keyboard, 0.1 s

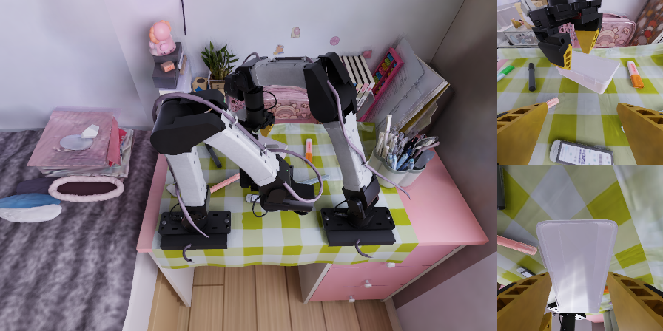R 31 667 651, 10 99 -11, 56 4 83, 69. L 48 654 519, -4 46 89, 100 1 4, 94. Camera 743, 0 77 63, 100 0 0

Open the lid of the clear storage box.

R> d1 s1 k1 e4 l1 x41
